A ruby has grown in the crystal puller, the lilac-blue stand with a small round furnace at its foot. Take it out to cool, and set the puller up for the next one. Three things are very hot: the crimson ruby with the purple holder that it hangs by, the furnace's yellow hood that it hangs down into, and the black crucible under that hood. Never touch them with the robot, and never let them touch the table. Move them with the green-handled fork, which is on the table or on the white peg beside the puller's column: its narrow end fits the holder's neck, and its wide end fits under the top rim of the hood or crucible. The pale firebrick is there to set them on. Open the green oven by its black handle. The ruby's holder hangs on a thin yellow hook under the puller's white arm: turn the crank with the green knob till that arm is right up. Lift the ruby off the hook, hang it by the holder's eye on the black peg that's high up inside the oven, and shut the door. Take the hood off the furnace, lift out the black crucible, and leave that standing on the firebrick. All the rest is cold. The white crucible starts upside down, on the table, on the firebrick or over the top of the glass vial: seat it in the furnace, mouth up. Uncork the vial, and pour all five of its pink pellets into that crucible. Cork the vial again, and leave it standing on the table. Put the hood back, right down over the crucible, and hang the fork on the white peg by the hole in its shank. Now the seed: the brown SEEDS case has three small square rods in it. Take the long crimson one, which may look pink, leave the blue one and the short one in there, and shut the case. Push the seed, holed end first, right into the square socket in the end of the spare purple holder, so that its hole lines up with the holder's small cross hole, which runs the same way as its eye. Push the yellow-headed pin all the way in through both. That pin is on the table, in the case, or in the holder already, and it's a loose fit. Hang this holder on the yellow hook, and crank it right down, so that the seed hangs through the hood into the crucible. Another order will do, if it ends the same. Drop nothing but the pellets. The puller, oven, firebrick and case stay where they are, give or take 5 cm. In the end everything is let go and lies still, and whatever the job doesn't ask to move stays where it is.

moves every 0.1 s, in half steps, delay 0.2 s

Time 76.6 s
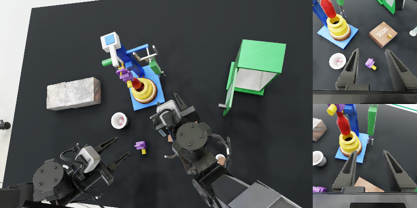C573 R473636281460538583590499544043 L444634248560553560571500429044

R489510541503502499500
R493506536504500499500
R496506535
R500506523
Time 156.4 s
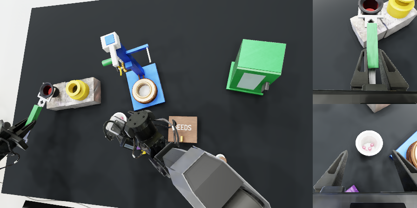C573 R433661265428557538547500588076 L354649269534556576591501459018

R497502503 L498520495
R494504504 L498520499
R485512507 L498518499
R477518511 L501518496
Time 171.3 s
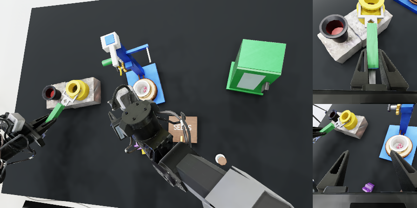C573 R444630275437553556577536553071 L373652272548557567581500442018

L509502510
L505498504
L502494501
L502488501500502500490
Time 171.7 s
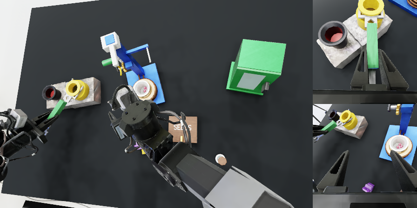C573 R444630275437553556577536553071 L375651275549556567581500441018

L501480503
L515470495502506501490
L529462485502512501490
L552460485504518499490
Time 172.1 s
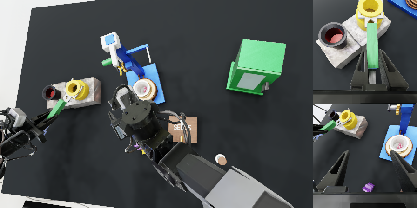C573 R444630275437553556577536553071 L375650274549558565581499441018

L570464489506522500490
L560474492504518499490
L563480497503518499490
L571488502500520500490
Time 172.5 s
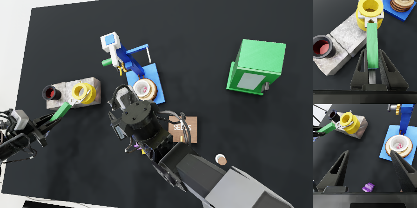C573 R444630275437553556577536553071 L384644271555558560574499433018

L571490504501522498490
L573494509501522498490
L574504514500520500490
L571506515499518497490
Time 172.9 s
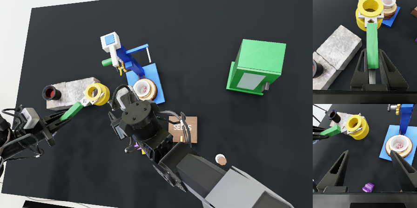C573 R444630275437553556577536553071 L397642272562558553565500424018

L570508517499518497490
L569512521498518499490
L562512518498516499490
L551514518498514499490
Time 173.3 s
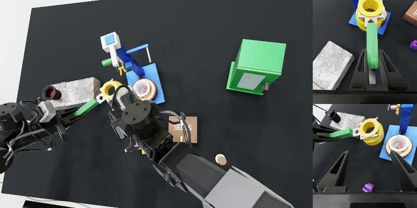C573 R444630275437553556577536553071 L409642275568558546556500417018

L541514517500510500490
L534512517501508498490
L528510510498506499490
L522510510500506500490
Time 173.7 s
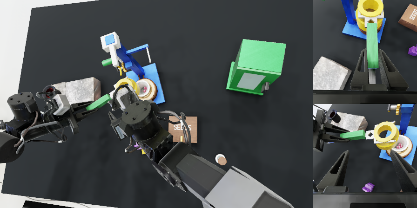C573 R444630275437553556577536553071 L418643278571557541550500413018

L518508509
L516508510
L516508510500504500490
L514506509
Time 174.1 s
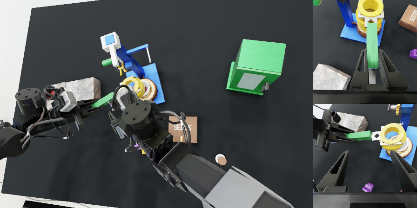C573 R444630275437553556577536553071 L422645280572558539547500412018

L512506507
L512506507499504497490
L511506504
L506504502
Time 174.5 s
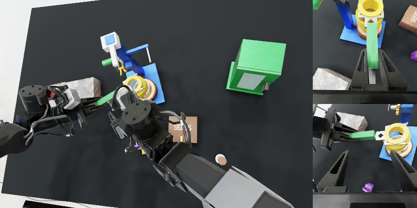C573 R444630275437553556577536553071 L424645282573558538546500411018

L504502501
hold
hold
hold
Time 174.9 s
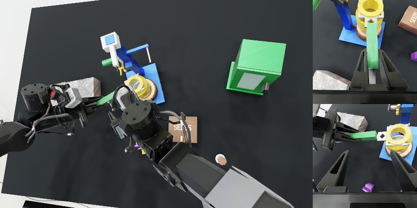C573 R444630275437553556577536553071 L424646282573557537545499411018

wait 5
L503504499
L503510499502500501490
L503518497
L502524494
L499530496
